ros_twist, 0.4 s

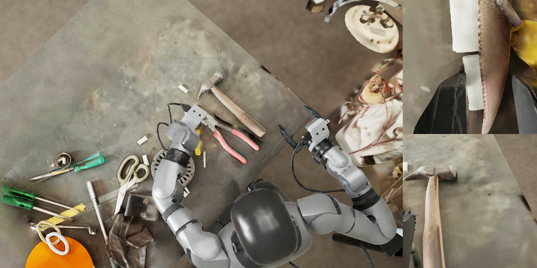R 237 -212 182, 92 26 -30, 26 -96 -3, 80. L 332 65 13, 7 -16 -98, -86 -51 2, 24. Camera 104 112 1385, 15 -6 -99, -38 -92 0

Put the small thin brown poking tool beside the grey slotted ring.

right_twist: {linear: {x: 0.000, y: 0.000, z: 0.000}, angular: {x: 0.00, y: 0.00, z: 0.00}}
right_gripper: {position: 0.080}
left_twist: {linear: {x: 0.001, y: 0.000, z: 0.002}, angular: {x: -0.01, y: 0.01, z: -0.01}}
left_gripper: {position: 0.000}
